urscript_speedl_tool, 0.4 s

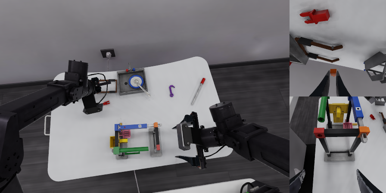R 108 631 89, -77 64 -3, -6 -2 100, 88. L -204 686 324, 7 87 49, -98 16 -15, 9. Camera 743, 0 93 37, 100 0 0

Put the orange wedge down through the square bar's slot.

speedl(in_tool([-0.001, -0.003, 0.000, 0.01, 0.00, 0.01]), a=5) # right
rq_move(0) # right
speedl(in_tool([0.067, -0.176, -0.124, 0.55, 0.41, -1.17]), a=5) # left
rq_move(255) # left
